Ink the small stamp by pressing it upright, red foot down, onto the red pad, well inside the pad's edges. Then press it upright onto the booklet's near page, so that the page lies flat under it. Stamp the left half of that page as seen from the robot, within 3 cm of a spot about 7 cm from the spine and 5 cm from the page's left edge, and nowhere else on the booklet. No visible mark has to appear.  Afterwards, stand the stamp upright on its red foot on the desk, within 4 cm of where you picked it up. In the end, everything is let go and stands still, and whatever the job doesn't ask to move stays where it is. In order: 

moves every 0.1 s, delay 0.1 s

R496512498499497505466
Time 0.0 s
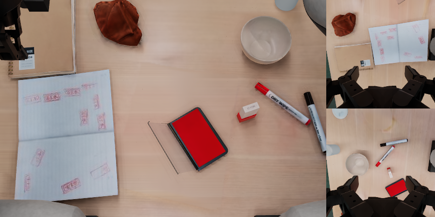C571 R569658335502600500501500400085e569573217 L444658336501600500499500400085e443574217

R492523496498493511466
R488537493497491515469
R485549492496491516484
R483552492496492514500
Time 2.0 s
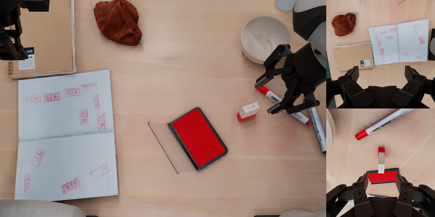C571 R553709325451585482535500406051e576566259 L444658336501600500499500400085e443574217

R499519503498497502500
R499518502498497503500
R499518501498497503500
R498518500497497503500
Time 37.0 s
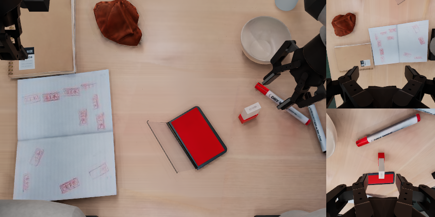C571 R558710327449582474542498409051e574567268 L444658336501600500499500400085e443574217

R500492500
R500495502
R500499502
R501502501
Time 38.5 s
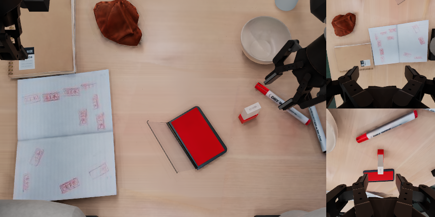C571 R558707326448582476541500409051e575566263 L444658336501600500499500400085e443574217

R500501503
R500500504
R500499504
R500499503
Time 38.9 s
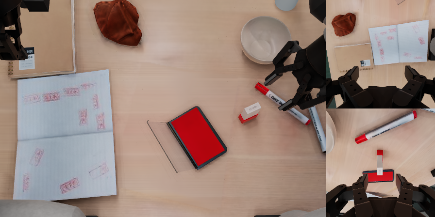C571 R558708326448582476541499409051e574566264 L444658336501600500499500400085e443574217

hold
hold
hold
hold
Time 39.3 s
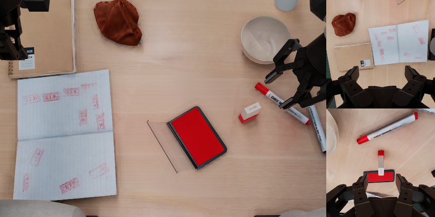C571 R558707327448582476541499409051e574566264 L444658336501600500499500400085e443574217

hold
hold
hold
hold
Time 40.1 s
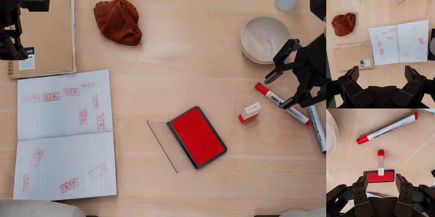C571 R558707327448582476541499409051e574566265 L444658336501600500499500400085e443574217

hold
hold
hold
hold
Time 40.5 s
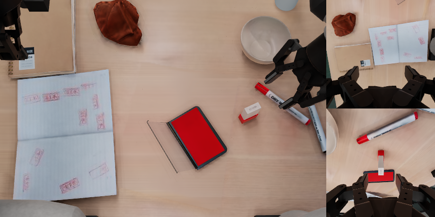C571 R558707327448582476541499409051e574566265 L444658336501600500499500400085e443574217

done
